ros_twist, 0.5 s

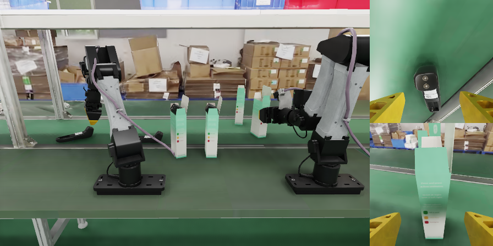R 337 -229 124, 94 28 -18, 28 -96 0, 70. L 394 531 72, -11 18 -98, -89 -45 1, 58. Camera -581 126 420, 94 0 -35, 0 -100 0

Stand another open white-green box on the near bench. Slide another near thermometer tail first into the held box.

right_twist: {linear: {x: 0.047, y: 0.009, z: -0.010}, angular: {x: 0.03, y: 0.01, z: 0.00}}
right_gripper: {position: 0.062}
left_twist: {linear: {x: 0.004, y: 0.042, z: -0.041}, angular: {x: 0.02, y: -0.04, z: 0.21}}
left_gripper: {position: 0.058}
